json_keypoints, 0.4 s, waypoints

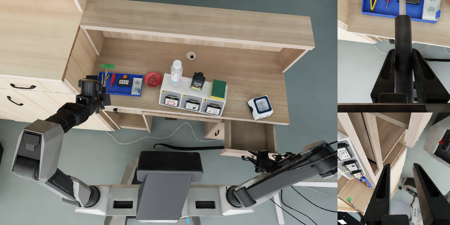R 168 -419 76, 49 36 -79, -86 5 -51, 27. L 397 269 247, 61 3 -79, 5 -100 0, 20. Camera 54 -10 1018, 33 -1 -94, 0 -100 1
{"right": {"points": [108.8, -461.9, 170.9, 188.1, -420.3, 87.7, 147.7, -418.0, 63.6]}, "left": {"points": [323.6, 265.5, 341.6, 398.1, 249.3, 246.8, 396.0, 289.1, 246.8]}}

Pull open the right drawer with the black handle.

{"right": {"points": [144.8, -391.0, 257.0, 229.1, -332.4, 190.5, 192.6, -333.2, 160.4]}, "left": {"points": [379.0, 338.1, 399.7, 468.5, 345.0, 319.4, 464.2, 364.6, 318.9]}}
